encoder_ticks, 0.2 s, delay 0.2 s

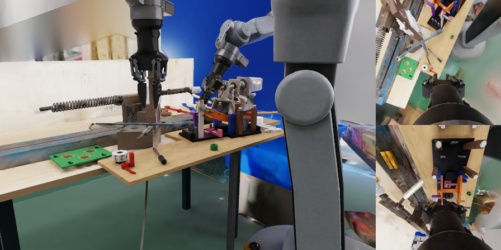R joints -8 40 -56 122 -102 46 -27, 356 -14 115, 30 42 -86, -82 58 0, 7. L joints 92 45 -27 -118 -48 18 33, 325 348 185, 0 0 -100, -100 0 0, 31. Camera -71 926 307, 44 -86 -25, -89 -45 0
1954,2507,1406,3437,884,2573,1742,7,3100,2556,1745,702,1504,2254,2428,31

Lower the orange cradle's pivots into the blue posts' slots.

2099,2575,1281,3394,1043,2579,1665,0,3100,2556,1745,702,1504,2254,2428,32
